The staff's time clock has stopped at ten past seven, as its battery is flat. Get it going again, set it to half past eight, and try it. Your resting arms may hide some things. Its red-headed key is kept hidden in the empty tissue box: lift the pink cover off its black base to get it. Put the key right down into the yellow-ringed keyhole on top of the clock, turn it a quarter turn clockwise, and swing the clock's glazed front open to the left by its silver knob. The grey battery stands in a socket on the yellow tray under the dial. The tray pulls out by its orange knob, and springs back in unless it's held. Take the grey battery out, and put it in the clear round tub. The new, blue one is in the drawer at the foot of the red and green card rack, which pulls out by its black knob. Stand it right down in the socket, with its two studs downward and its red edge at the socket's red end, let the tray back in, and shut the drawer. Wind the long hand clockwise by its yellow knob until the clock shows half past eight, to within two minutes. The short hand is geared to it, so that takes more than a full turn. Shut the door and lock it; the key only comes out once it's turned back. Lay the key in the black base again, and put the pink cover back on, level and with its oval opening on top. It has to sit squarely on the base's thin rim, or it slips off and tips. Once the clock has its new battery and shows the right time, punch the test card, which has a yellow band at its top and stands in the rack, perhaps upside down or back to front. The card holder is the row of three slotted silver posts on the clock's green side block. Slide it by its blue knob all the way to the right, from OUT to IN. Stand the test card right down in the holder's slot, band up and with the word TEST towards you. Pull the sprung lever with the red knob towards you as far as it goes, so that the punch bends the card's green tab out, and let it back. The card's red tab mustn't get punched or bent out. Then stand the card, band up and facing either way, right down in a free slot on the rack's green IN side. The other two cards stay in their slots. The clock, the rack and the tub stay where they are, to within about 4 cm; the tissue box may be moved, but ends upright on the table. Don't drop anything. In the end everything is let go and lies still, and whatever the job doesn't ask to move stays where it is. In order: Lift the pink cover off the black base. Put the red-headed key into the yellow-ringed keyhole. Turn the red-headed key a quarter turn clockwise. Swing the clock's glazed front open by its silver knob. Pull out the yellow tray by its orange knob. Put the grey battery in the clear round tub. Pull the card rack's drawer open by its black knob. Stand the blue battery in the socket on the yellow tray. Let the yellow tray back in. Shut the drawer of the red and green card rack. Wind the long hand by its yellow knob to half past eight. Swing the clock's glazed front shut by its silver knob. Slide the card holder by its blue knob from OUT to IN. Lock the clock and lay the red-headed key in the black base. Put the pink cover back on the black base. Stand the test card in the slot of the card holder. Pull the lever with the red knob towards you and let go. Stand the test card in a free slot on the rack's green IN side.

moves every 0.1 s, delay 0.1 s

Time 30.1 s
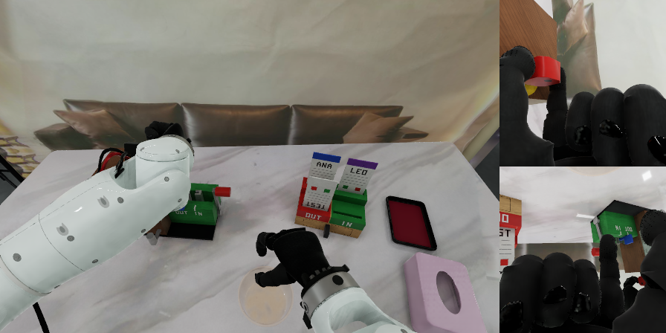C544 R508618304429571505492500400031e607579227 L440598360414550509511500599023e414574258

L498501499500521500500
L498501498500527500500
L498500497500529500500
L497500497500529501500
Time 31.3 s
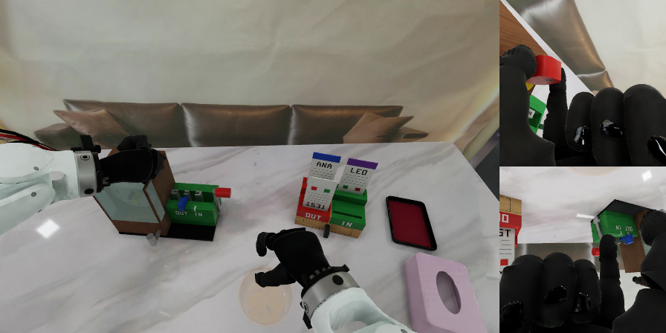C544 R508618304429571505492500400031e607579227 L440598360474550583595499530022e387555245

L496500502499527500500
L496500504499527500500
L496500505500521501500
L497500505500515501500
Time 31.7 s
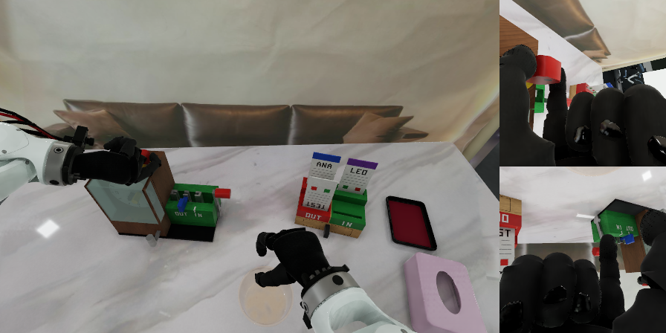C544 R508618304429571505492500400031e607579227 L440598359509550586599499490022e392554253

L498500504500507500500
L497500503
L497500502
L497500502
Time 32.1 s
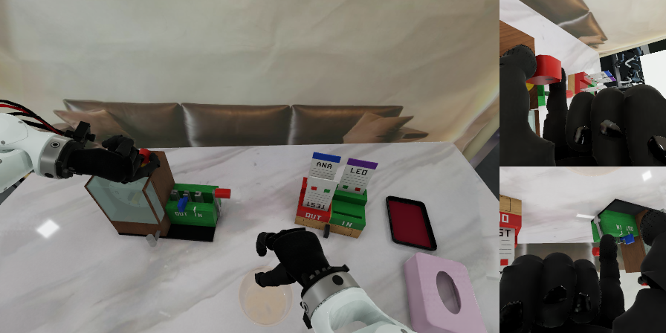C544 R508618304429571505492500400031e607579227 L440598360518550584598500479022e398554259

L497500501
L497500501
L497500501
L497500501
L498500501
L498500501
L498500501
L498500501
L498500501
L498500501
L498500501500499500521
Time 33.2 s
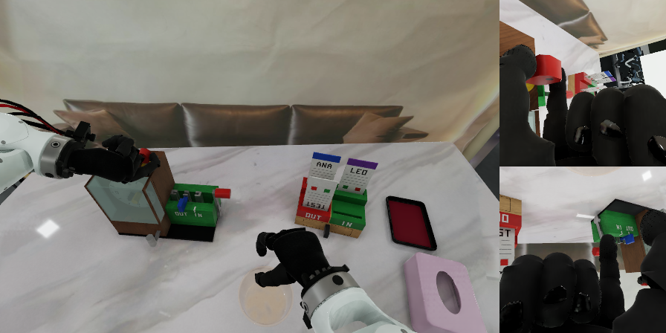C544 R508618304429571505492500400031e607579227 L440598360518550585598500479022e398554260

L498500501500499500521
L499501499500500500509
L503500499
L503500499
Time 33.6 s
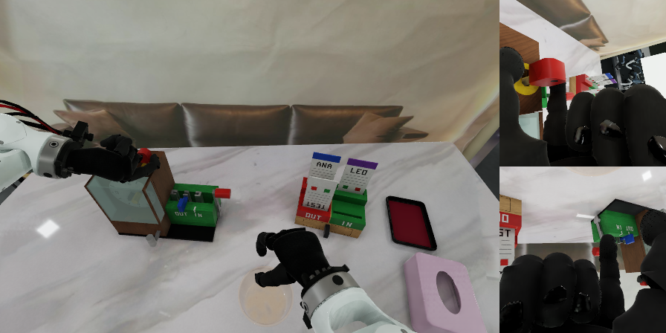C544 R508618304429571505492500400031e607579227 L439598361517550585598500481035e397554259

L502500499
L500498488
L497496478
L492490469499498491500
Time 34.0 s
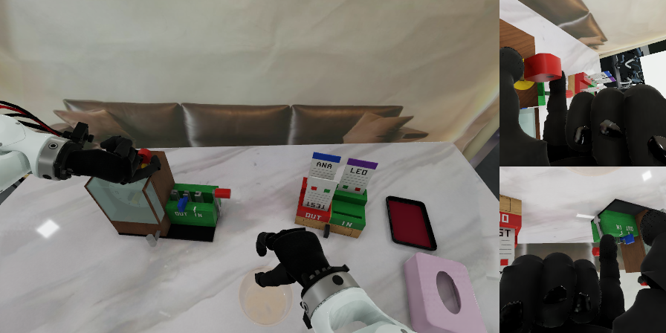C544 R508618304429571505492500400031e607579227 L439597357518550585598500480035e394554255

L492484464498496482500
L492489463496492474500
L493493465493489468500
L493509466490488467500
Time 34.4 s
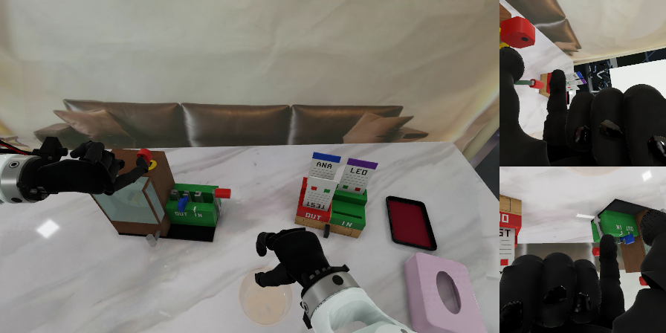C544 R508618304429571505492500400031e607579227 L437589344527545585592462491035e386556241

L494520468488487468500
L495532472485486469500
L497536477484485469500
L498537482483484470496
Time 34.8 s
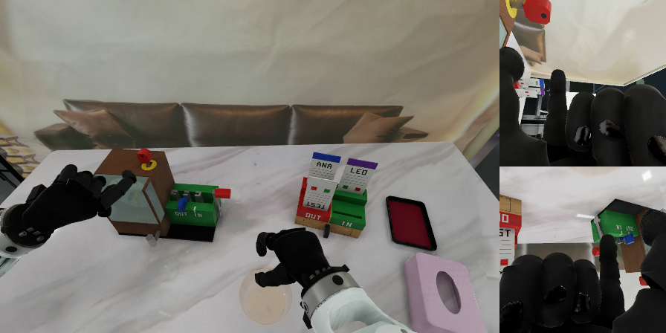C544 R508618304429571505492500400031e607579227 L435595335530545584569429514035e384561230

L501537484482484470500
L501536487481484471500
L502536488480484472500
L502534490479484473500
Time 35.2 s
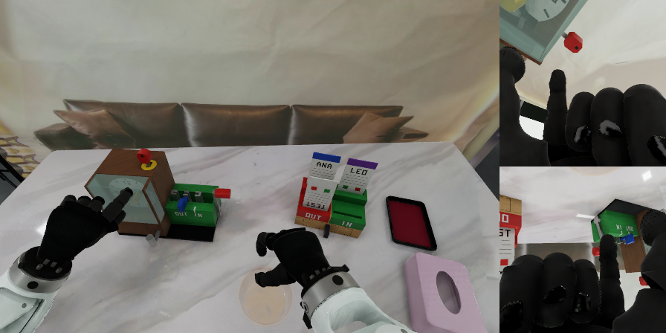C544 R508618304429571505492500400031e607579227 L433608331531553579527415546035e387570223

L502533490479483473500
L502531491479483473500
L502532491478484474500
L502531492478484474500e507509490
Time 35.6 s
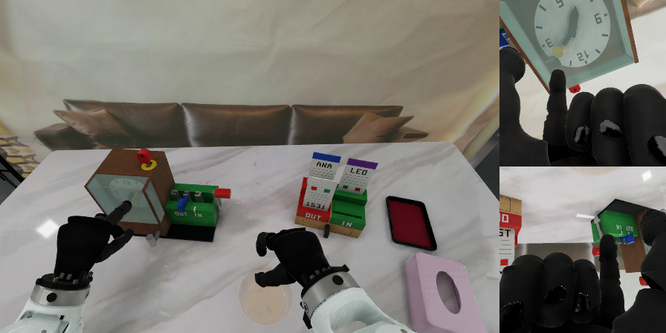C544 R508618304429571505492500400031e607579227 L432623328535564568475436573035e391576217

L502530493478483474500
L503530494479484476500
L502529494480484477500
L501528494487490485500
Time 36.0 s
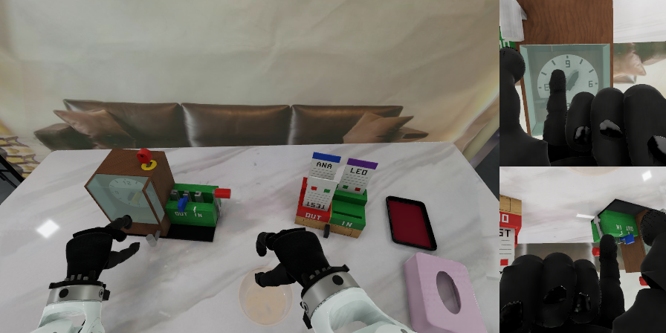C544 R508618304429571505492500400031e607579227 L431634326543569558444470577035e393580214

L501525495495496493500
L499517497498498498500
L500507499
hold
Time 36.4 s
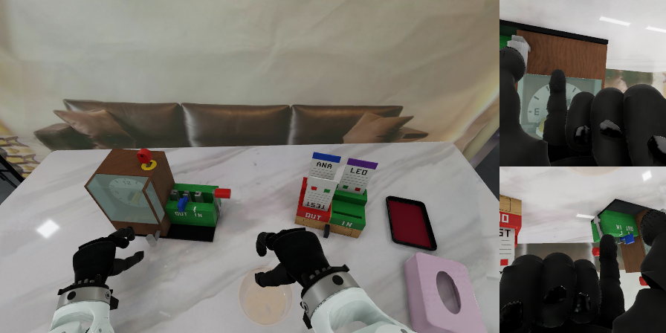C544 R508618304429571505492500400031e607579227 L431642324546569555436482575035e397583213

hold
hold
L506502505
L511503509499501500500
L511502507
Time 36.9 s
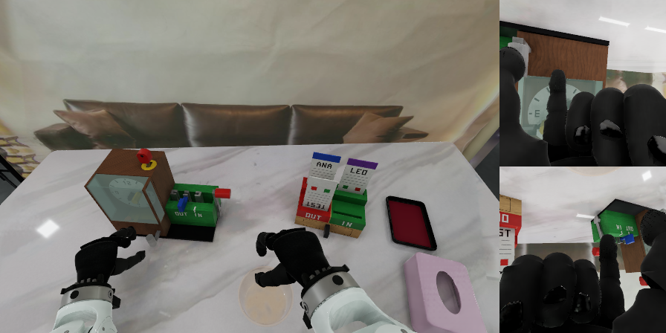C544 R508618304429571505492500400031e607579227 L433643326546570555437483575035e398584214

L508500507
L508501507
L509501507
L507501505
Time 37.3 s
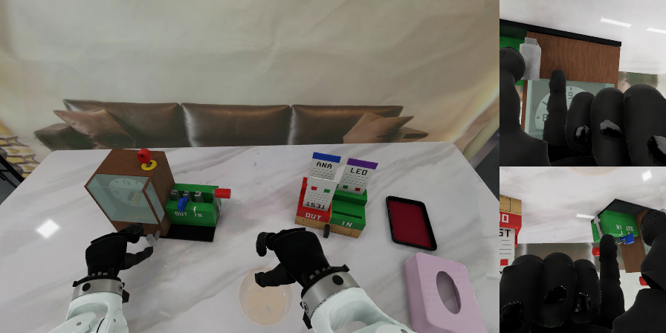C544 R508618304429571505492500400031e607579227 L436643328546570555437483575035e400585216

L506501504
L506501504
L506501505
L506501505
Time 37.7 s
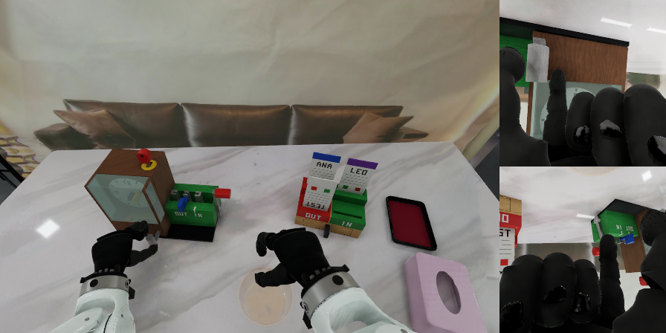C544 R508618304429571505492500400031e607579227 L438643330546570555437483576035e402586218

L504500503500500500475
L502500501500500499475
L501500500500500499494
L500500500500500500495
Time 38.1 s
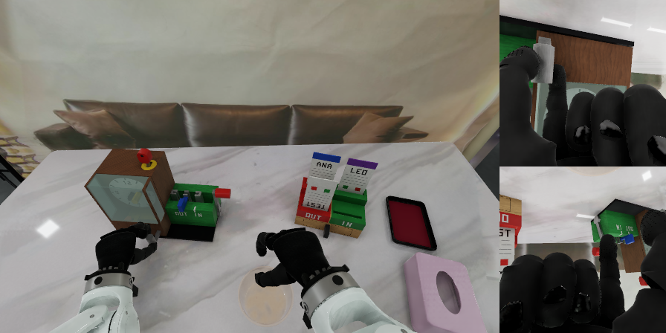C544 R508618304429571505492500400031e607579227 L439643331546570555437483575017e402587218

L500500500500500500495
L500500500500500500495
L500500500500500500504
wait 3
L492500493500504500500
L485500485500508500500
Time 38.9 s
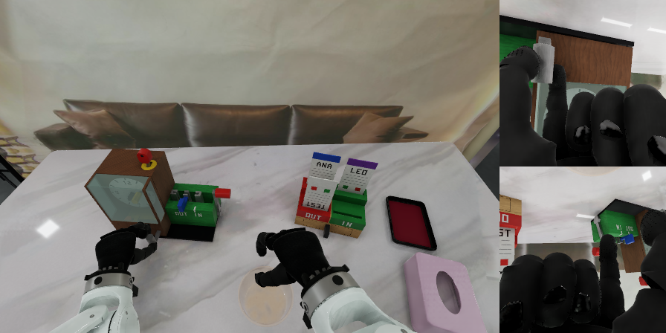C544 R508618304429571505492500400031e607579227 L439643330547570554437483576017e401586218

L468501474500514501500
L456501468499519501500
L444501472496516505500
L439501478494512509500
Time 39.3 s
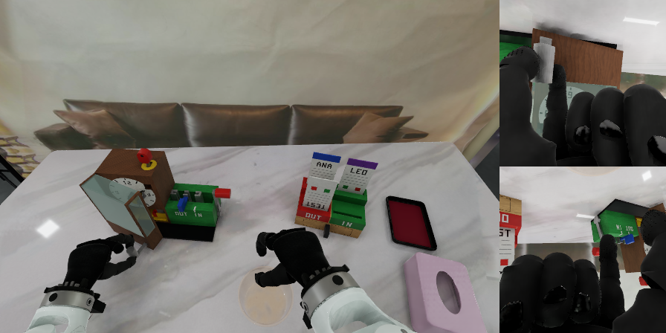C544 R508618304429571505492500400032e607579227 L428643321558569543455484588017e390575213

L436500489492509511500
L433500497491507513500
L434500509492506514500
L436500517492506513500
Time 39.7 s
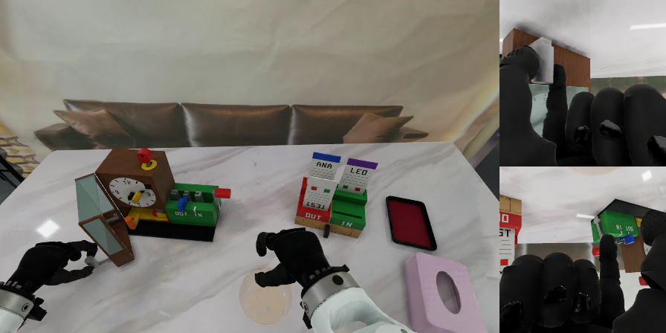C544 R508618304429571505492500400032e607579227 L402644317552582525471489595017e381562215

L443500528492506513500
L448499535493507513500
L456499542494506512500
L463498548495506512500
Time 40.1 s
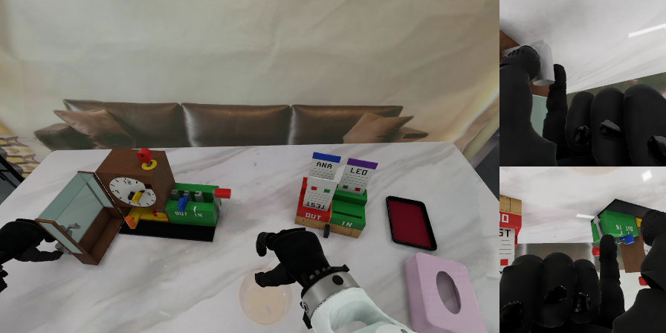C544 R508618304429571505492500400032e607579227 L384644327540591511482495598016e382562223

L474498541496505510500
L483498533497502507500
L492498518499501504500
L496498508
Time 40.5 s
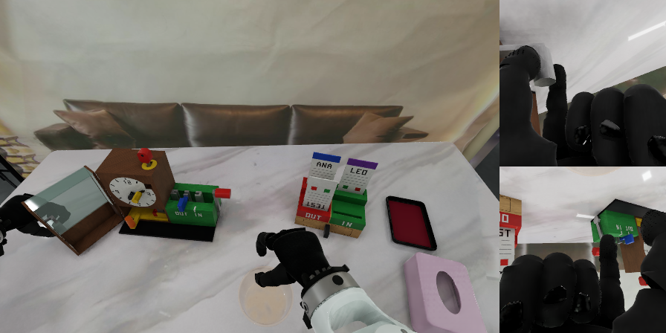C544 R508618304429571505492500400032e607579227 L375644341529596504490499599016e389566238

L498499502
L498499501
hold
hold
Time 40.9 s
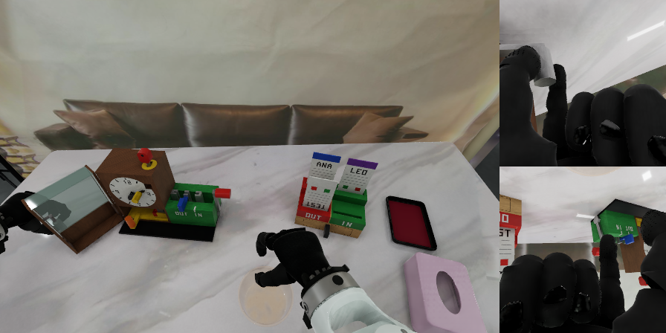C544 R508618304429571505492500400032e606579227 L374644342528596504490499599016e390566240

R489500504 L499499500500500500521
R478500507500500501500 L499499500500500500521
R458506517 L490493499500500500510
R445513524501501502500 L481488497
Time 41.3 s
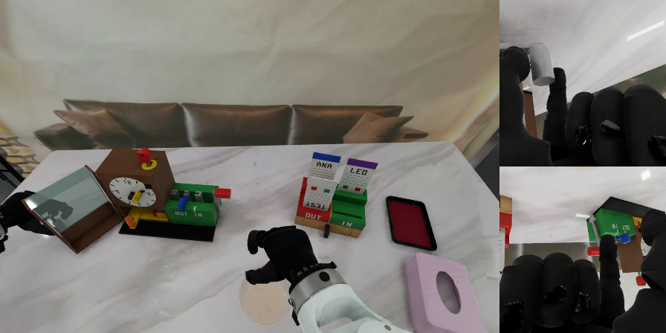C544 R502618306429570505492500400032e600582230 L374643342528596504490499599029e390566240

R435517529e434532521 L470483483503503505500
R433519531500500502500e429526518 L467482469506507509500
R432520532 L468487445509512515500
R433519533500501502500 L473492429512516519500
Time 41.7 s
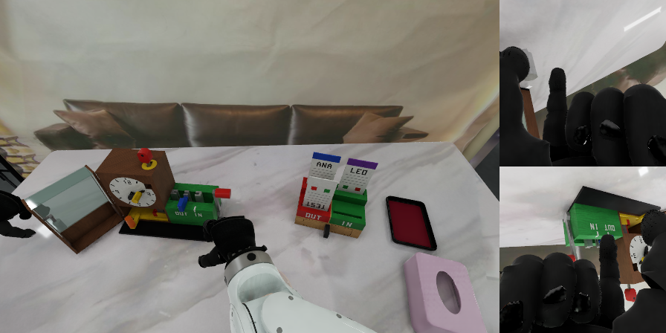C544 R476626317427568506492500400032e576593238 L363636335521597511498490599030e384560233

R435519532 L493498421512519522500
R439520529 L511501422512519522500
R455514523 L544509455512520521500
R469509517 L563515487511519521500
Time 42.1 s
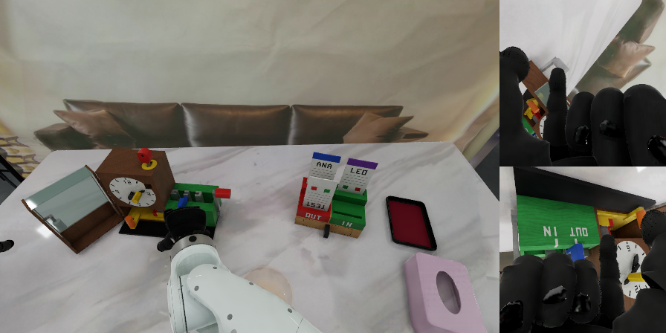C544 R449633329426567506492500400032e548592246 L365633308490594533533472590030e376548216

R486505510 L574513518513519518500
R497502504 L570512532514518517500
R501500502 L569511541516518517500
R501500502 L568510544516518516500
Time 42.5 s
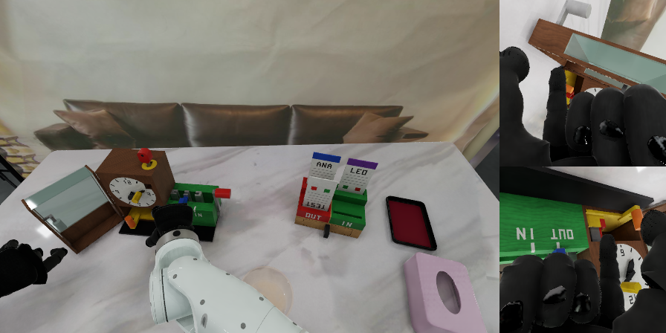C544 R445635331426567506492500400032e540590247 L392638318476580555565471570030e378554219

R501500502 L563509543513515514500
L559507542512512512500
L546504533507506506500e520527519
L534504523
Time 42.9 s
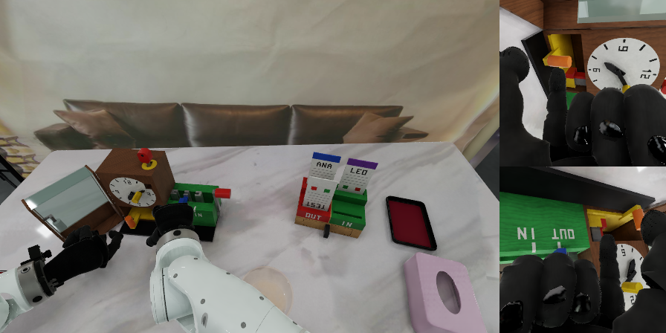C544 R446635331426567506491500400032e540589248 L411642332474567570581476554030e384564226

L516502511
L507502503
hold
hold
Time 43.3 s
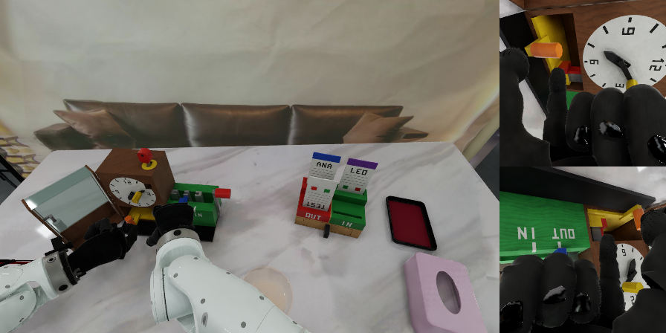C544 R446635331426567506491500400032e540589248 L418643336474566570581475554030e388569230

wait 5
L501503507500501500500
L502506514
L503504512
L503503510
L502503510501501499500
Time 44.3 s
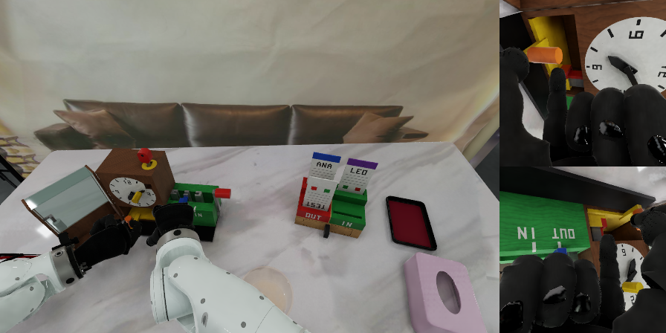C544 R446635331426567506491500400032e540589248 L418644340474566571581475553030e390571232

L502503510
L502502509
L502501508
L502501508
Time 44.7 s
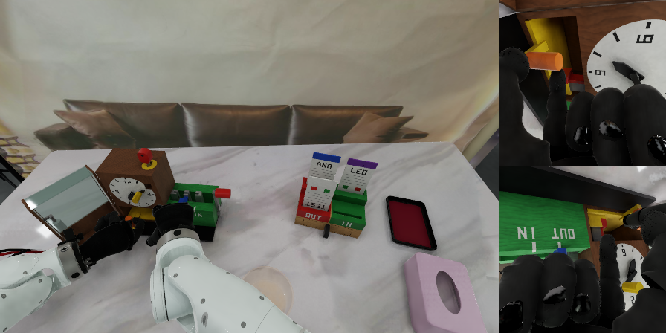C544 R446635331426567506491500400032e540589248 L418646344475566571581474552030e394573236

L501501508
L501501507
L501501504500500500476
L501500501500500500476
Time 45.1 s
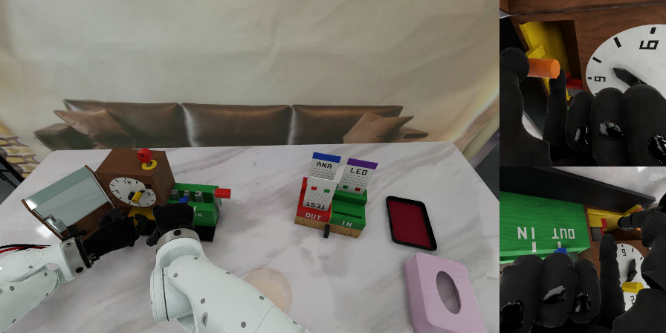C544 R446635331426567506491500400032e540589248 L419646346475566571581474552024e395574237

L501500500500500500492
hold
hold
hold
L500500500500500500505
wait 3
L499500490
L498500481
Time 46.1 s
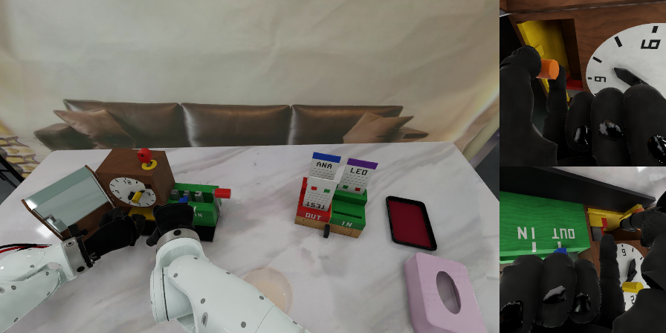C544 R446635331426567506491500400032e540589248 L419646346475566571581474553015e395574237

L497500472
L497501468
L497501467
L497501467
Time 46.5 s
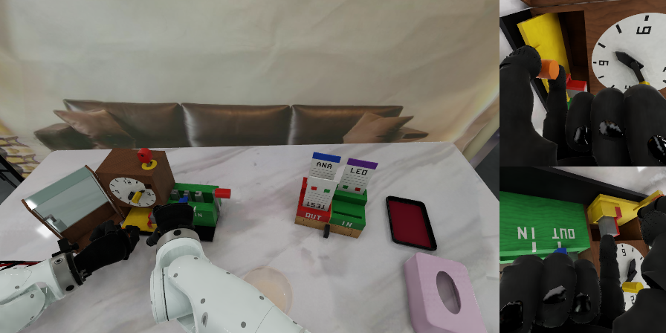C544 R446635331426567506491500400032e540589248 L418646334475566571581474553015e389571229

L500501472
L503501478499498500500
L507501483499497500500
L511501485500497500500
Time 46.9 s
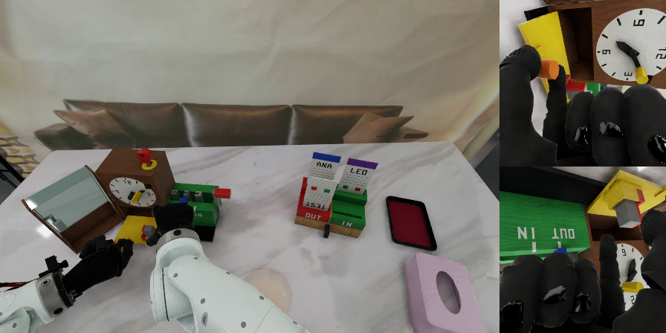C544 R446635331426567506491500400032e540589248 L418646326472566570579474556015e386568224

L509501490
L506501494
L504501497
L504501497
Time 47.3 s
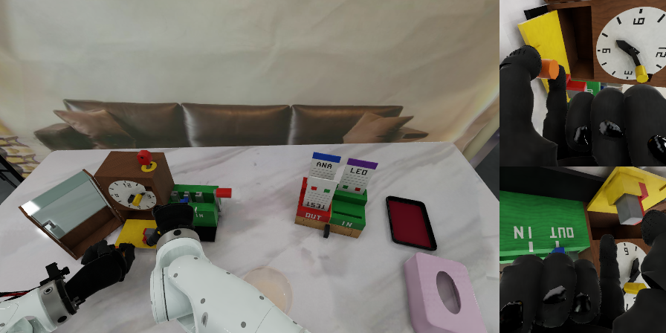C544 R446635331426567506491500400032e540589248 L419646324470565570578474557015e385567222

L504501497
L503501498
L502501499
L502501499
L502501499
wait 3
Re507495511
Re512488523
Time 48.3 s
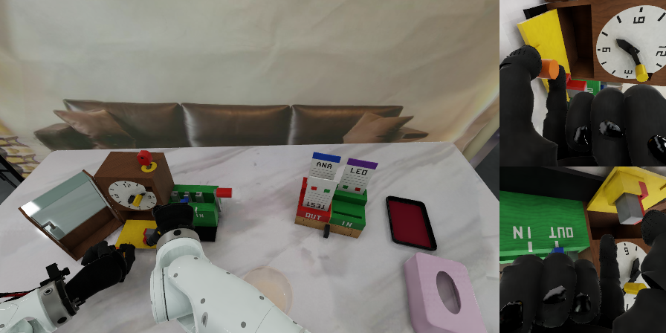C544 R445635331426567506491499400032e540589249 L419646324471565570578474557015e385567222

R502500502e513482530
R502500501e511479531
R505499503504499498500e508480527
R508498507505500497500
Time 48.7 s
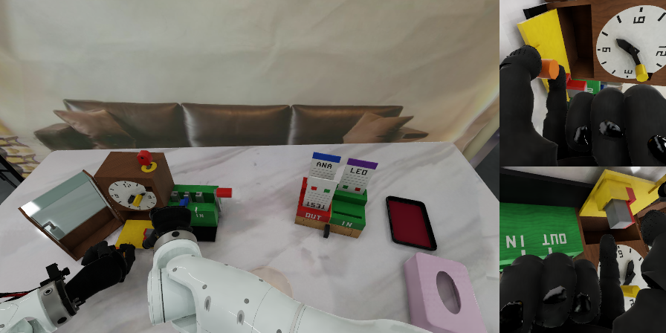C544 R444635329424565503492496400032e543584257 L420646324471565570578474557015e385567222

R508499507504500496500
R506501504502501498500
R505501503
R503502501
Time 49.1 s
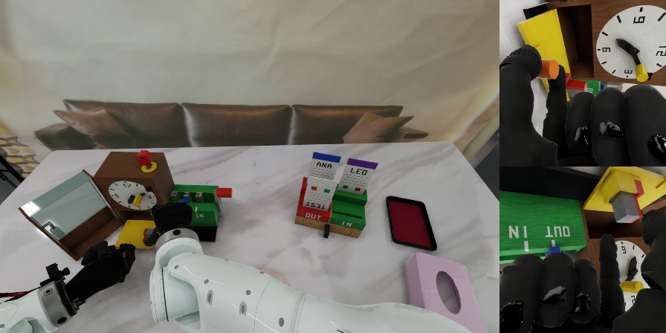C544 R445634331426566506492500400032e544582260 L420646324471565570578474557015e385567222

R502502500
hold
R495506504500499500500
R489510508501497500500
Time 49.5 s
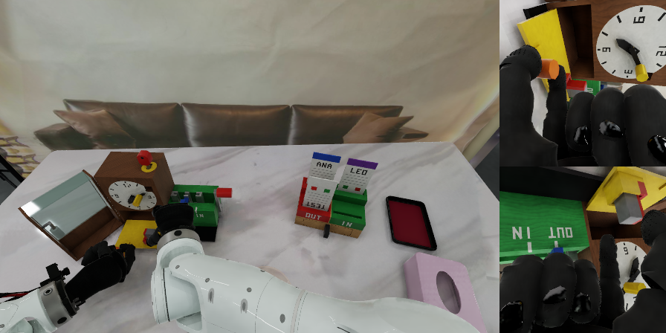C544 R445635332426567506492500400032e543581261 L420646324471565570578474557015e385567222

R491508506
R493507504500499500500
R491507503500498501500
R491507503
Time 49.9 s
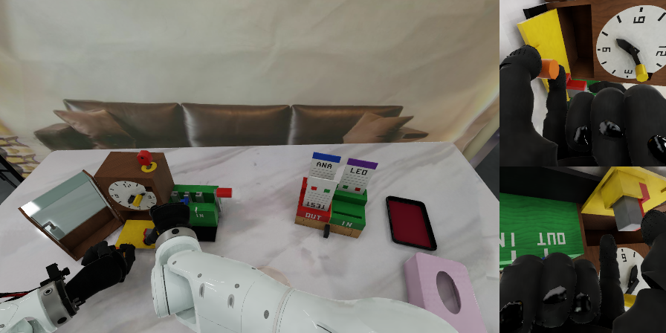C544 R442638334425566504495501400032e538580260 L420646324471565570578474557015e385567222

R494506503
R494505501
R494505500
R493506499
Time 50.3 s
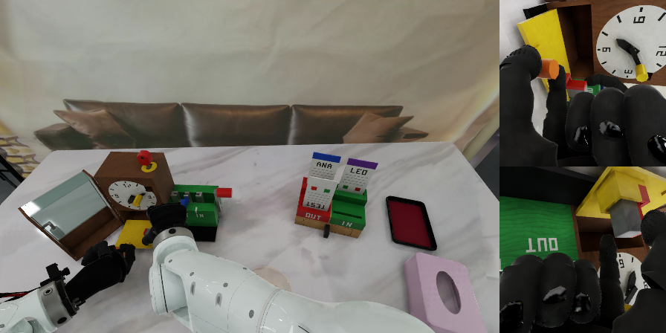C544 R439640335425566504496502400032e532578259 L420646324471565570578474557015e385567222

R494507499
R496505498
R498502498499500500475
R499501499499500500475
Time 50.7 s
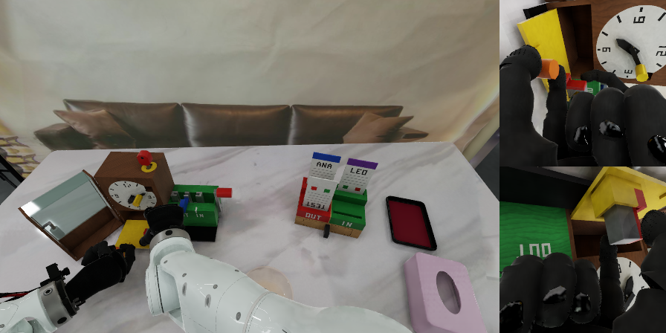C544 R438642335425567504496501400026e528577257 L420646324471565570578474557015e385567222

R499501499499500500491
hold
hold
hold
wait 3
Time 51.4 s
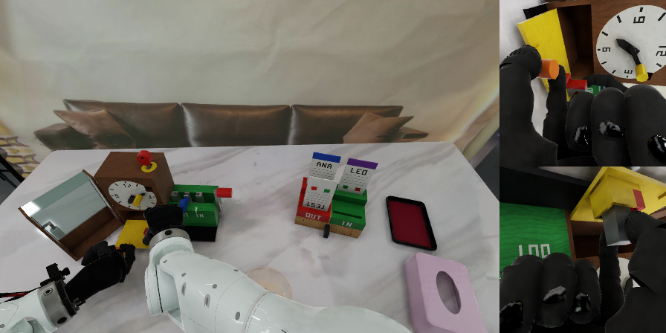C544 R437642335425567503496501400015e528577258 L420646324471565570578474557015e385567222

hold
R500493499
R500485499
R500480497506499504500
R500480495513499508500
R503488493513499508500
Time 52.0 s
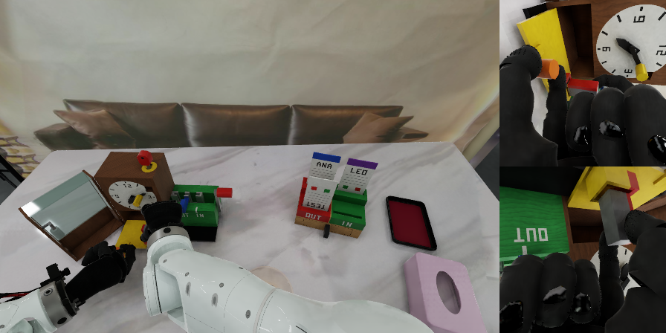C544 R438636334423564507496506400014e533579259 L420646324471565570578474556015e385567222

R503494493510500506500
R502497497506500503500
hold
R501499501
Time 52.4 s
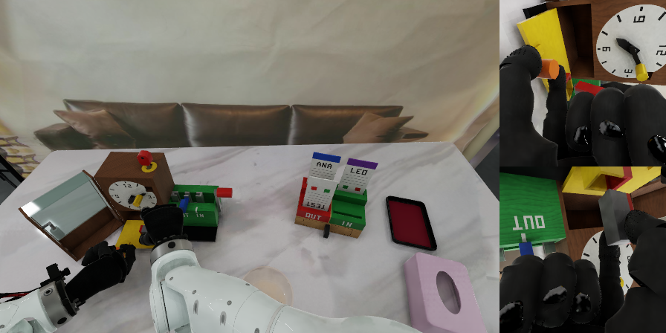C544 R438634332419558513497517402014e535582256 L420646324471565570578474556015e385567222

R501499501
R501499501
hold
hold
